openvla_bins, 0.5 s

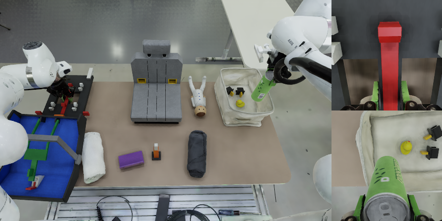R 436 -133 822, -3 56 83, -2 -83 55, 55. L -518 -61 1037, -2 55 84, 100 1 2, 27. Camera 897, 3 -55 -83

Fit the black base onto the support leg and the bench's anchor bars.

147 151 171 128 130 130 44 128 123 121 128 128 128 0
